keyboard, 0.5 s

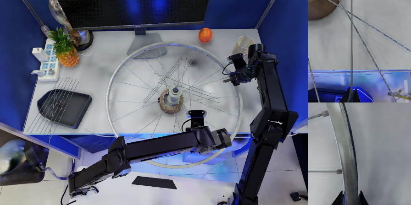R 350 825 477, -10 96 27, 95 1 32, 13. L 138 813 230, 0 87 49, 100 1 0, 1. Camera 886, -2 91 41, 100 2 0

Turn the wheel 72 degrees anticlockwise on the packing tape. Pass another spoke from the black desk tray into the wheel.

R> x13 L> f10 w14 x1
